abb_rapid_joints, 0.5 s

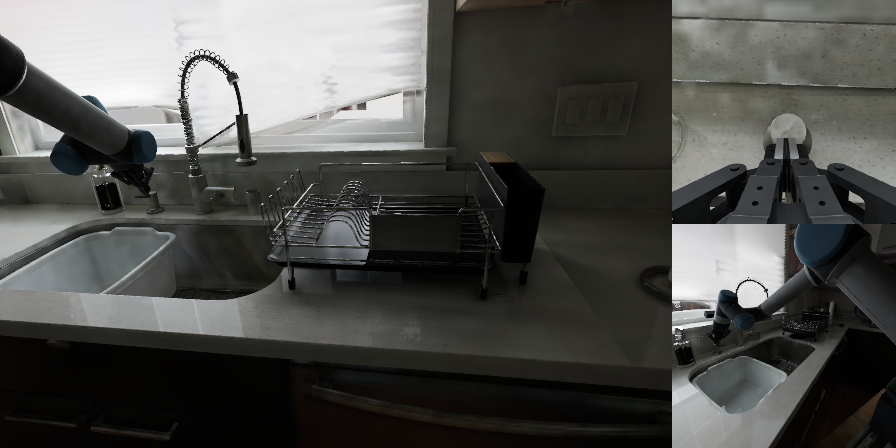R joints -151 -42 74 -154 -90 1, 684 538 83, 45 25 -86, 47 -88 0, 1. Camera 105 -602 395, 74 56 -37, 59 -81 -5
MoveAbsJ [-150.6,-41.6,74.3,-153.9,-90.3,1.2], vmax, fine, tool0;
g_MoveTo 1.2;

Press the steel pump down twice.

MoveAbsJ [-150.7,-40.6,75.0,-154.5,-90.2,1.0], vmax, fine, tool0;
g_MoveTo 0.0;
